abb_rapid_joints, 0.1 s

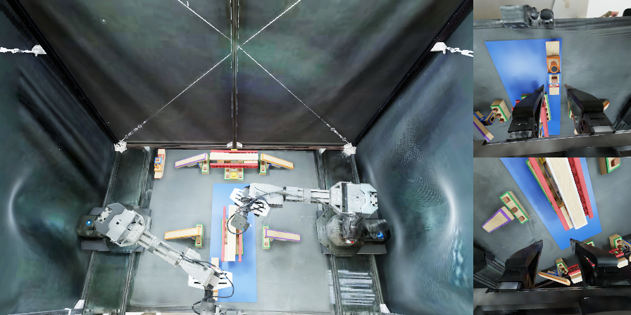R joints -9 9 1 0 76 -70, 61 -61 172, 1 5 -100, 47 88 5, 50. L joints -27 21 -4 0 72 61, -197 70 111, 0 -1 -100, -1 100 -1, 36. Camera -248 -11 1233, 45 0 -89, 1 -100 1
T_ROB_R: MoveAbsJ [-8.6,9.1,1.1,0.2,76.1,-69.5], vmax, fine, tool0;
T_ROB_R: g_MoveTo 49.6;
T_ROB_L: MoveAbsJ [-27.3,20.5,-3.6,0.1,72.4,61.3], vmax, fine, tool0;
T_ROB_L: g_MoveTo 36.2;

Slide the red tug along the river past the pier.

T_ROB_R: g_MoveTo 49.5;
T_ROB_L: MoveAbsJ [-27.3,21.6,-0.1,0.1,68.0,61.3], vmax, fine, tool0;
